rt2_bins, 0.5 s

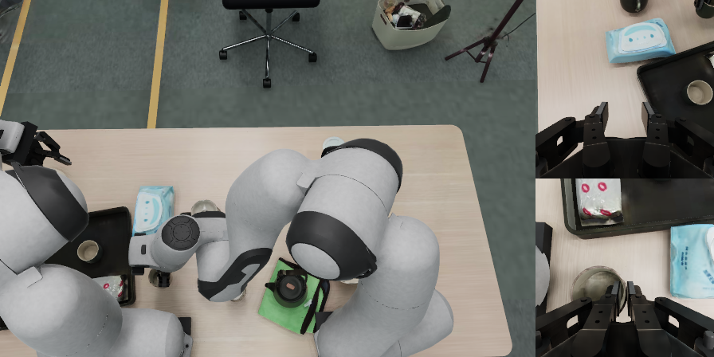R 183 234 84, 0 33 -94, 100 3 1, 8. L 410 472 208, -4 -47 -88, -98 18 -6, 38. Camera -29 -23 1151, 39 -3 -92, -4 -100 1

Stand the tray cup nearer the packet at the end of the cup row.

0 125 115 107 128 129 129 255 128 128 128 128 128 128 140
